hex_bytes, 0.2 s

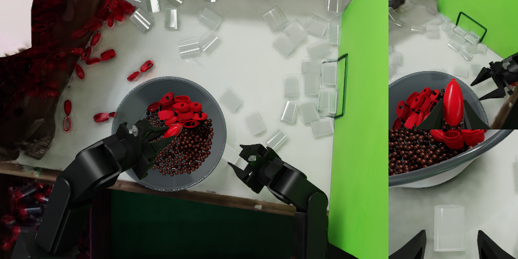R 107 1251 5, -64 66 39, 58 8 81, 49. L -56 1022 47, 76 52 39, 55 -21 -81, 18. Camera 1298, 0 100 6, 100 0 0

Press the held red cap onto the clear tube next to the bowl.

8077ED83E8008008008247F67FB7FE7F37F27FCE3C
